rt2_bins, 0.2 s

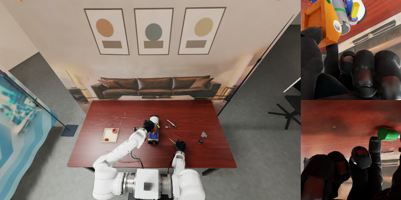R 394 -250 11, 41 44 -80, -74 68 -1, 27, tips -54 -136 167, -26 -168 161, -30 -151 102, -14 -149 95, -2 -130 70. L 432 -14 267, 12 -41 -91, 98 -11 18, 14, tips -18 142 198, -6 156 185, -1 133 118, 2 131 100, 14 126 83. Camera -71 -30 1282, 63 4 -77, 4 -100 -2

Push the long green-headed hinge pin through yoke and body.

0 128 128 128 128 128 126 247 133 122 127 131 134 124 128 128 128 128 128 128 128 128 128 128 128 128 128 128 128 235 128 128 128 128 128 128 128 128 128 128 128 128 128 128 128
